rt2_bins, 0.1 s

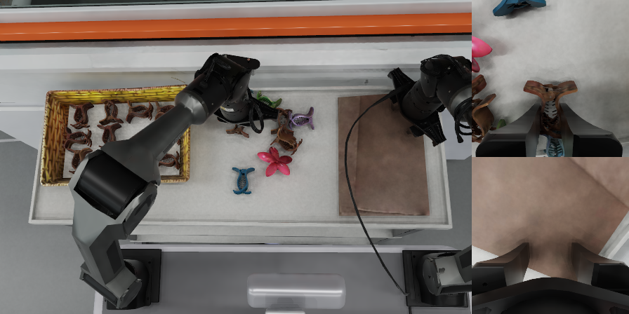R 311 -270 -59, 4 2 -100, 90 44 5, 51. L 316 67 -39, 3 -3 -100, 25 97 -2, 19. Camera 3 0 846, 25 8 -96, -2 -100 -9

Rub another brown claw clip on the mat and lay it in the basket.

0 128 128 128 128 128 128 107 128 126 140 124 123 129 255
